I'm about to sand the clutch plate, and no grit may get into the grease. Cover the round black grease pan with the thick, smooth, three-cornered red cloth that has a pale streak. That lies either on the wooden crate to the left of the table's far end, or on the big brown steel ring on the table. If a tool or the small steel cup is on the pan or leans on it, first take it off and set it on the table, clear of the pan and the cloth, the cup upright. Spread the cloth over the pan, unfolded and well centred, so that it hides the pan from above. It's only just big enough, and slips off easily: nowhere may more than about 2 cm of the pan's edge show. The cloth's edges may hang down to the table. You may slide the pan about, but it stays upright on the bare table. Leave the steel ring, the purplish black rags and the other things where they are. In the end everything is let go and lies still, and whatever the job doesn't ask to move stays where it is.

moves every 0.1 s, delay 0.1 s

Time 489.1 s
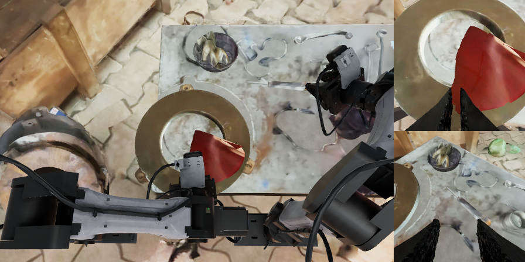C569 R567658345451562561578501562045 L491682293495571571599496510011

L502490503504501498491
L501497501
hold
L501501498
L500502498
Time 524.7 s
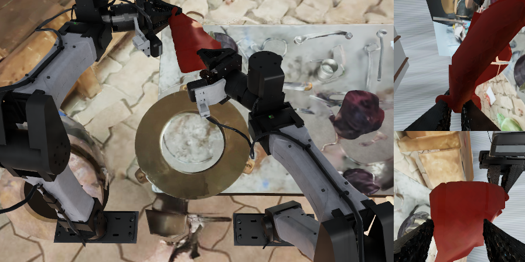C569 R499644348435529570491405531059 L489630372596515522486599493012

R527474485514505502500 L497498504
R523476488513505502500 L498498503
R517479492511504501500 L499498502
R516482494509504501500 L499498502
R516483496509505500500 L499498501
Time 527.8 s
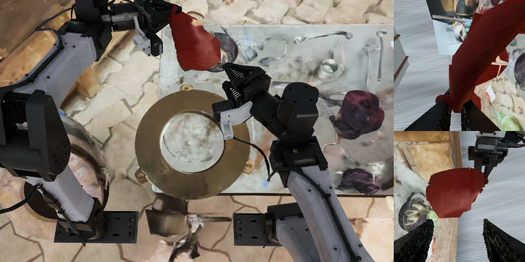C569 R511638339438518576496402519059 L489630373596516523486599493012

R516514504486505516500 L510501509501493506490
R517520504483505519505 L518502515503488510490
R516522503481505521505 L525506518503485514490
R515522503480504522505 L530510519503483517490
R515520503481504523500 L529513521503481519490
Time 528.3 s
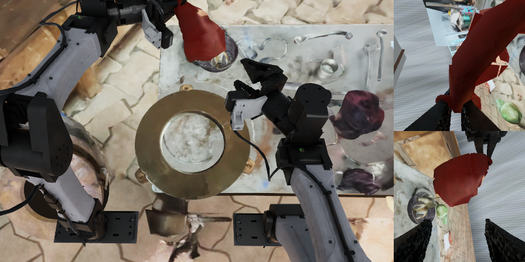C569 R520641342445518581517407532064 L493628378591521535479598495012

R515521503481504523500 L525517525503479520490
R514522502481504524500 L523521528503478521490
R514521502481504524500 L523527529503477522490
R514521502481504524500 L523533531502477522490
R514521501481504524506 L523539529501477523490
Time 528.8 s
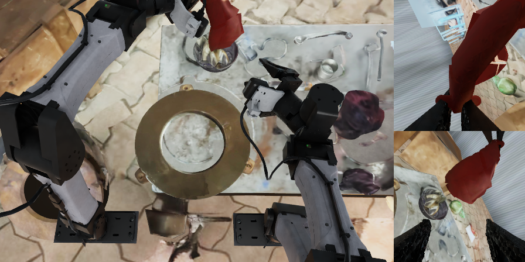C569 R531647346450520584547425546066 L506625386574535558460592495012

R514521501481504524506 L522539528502477523490
R514521501481503524505 L522536525503477523490
R513522502481503524500 L522532523505477523490
R513520502481504524500 L522529522506477523490
R513517503482504523500 L522529521506477523490
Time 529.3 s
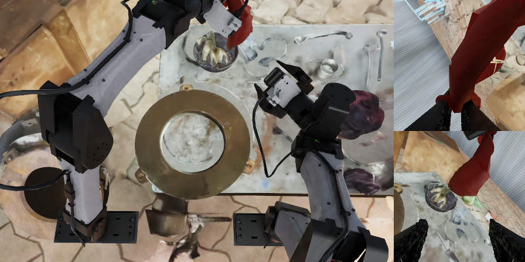C569 R540654348453526584569451553073 L517632393548547574444581485012

R514513503483504523500 L518531519506478523490
R514512504483504523500 L513534516505480521490
R507508503487501518500 L504532511503484518490
R504509502488500516506 L499532509502487516490
R502510500489500515506 L497529508502489513490
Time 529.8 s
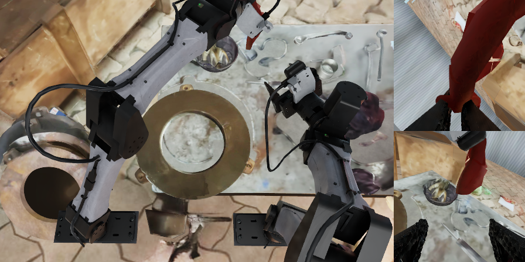C569 R547657350455528585581473552074 L525638397528549582435573479012

R503511500488500514500 L500527508503491511490
R503510500489500513500 L504526506503493510490
R501508500490499511500 L507525505503494509490
R501510499490499511500 L508521504503496508490
R501511499490499511500 L506517503503497507490
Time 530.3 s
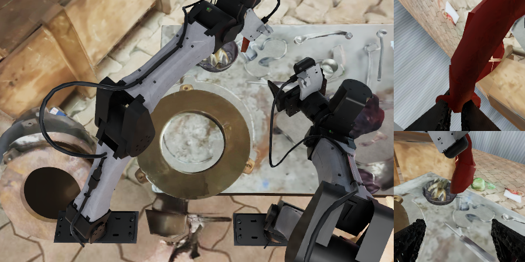C569 R550659351455529585585486550078 L524643399518551584432568474012

R502512499489499512500 L505514503502497506490
R500511499490499511500 L504513504502497506490
R498508498492498509500 L504513503502497506490
R495507497494497507500 L504515502502498506490
R495507497494497506500 L504517502501499506490
